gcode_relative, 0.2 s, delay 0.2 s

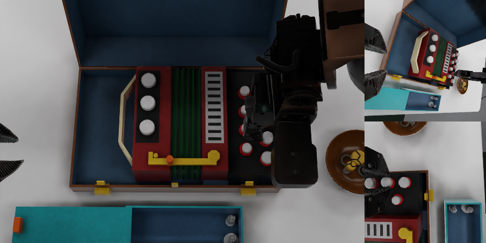R 442 -115 75, 0 0 -100, -1 100 0, 18. L 380 248 154, 24 -70 -68, -95 -32 0, 29. Camera 159 0 861, 36 2 -93, 3 -100 -1

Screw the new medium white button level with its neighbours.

T1 G91 G1 X-0.8 Y0.1 Z-1.3 A0.0 B0.0 C-11.9 S5.8
T2 G91 G1 X0.0 Y0.0 Z0.0 A0.0 B0.0 C0.0 S29.7
